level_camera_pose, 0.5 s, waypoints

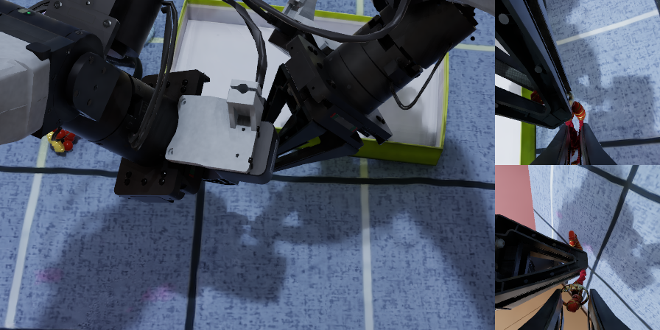R 18 578 368, -72 61 -32, 61 78 11, 22. L -16 601 365, 60 79 10, -19 27 -94, 11. Camera 695, 0 85 52, 100 0 0
R504645342428561468561578511022 L496650341560579510481527406011

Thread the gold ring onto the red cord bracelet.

R502647343427561467561579510017 L496650341560579510514502401006
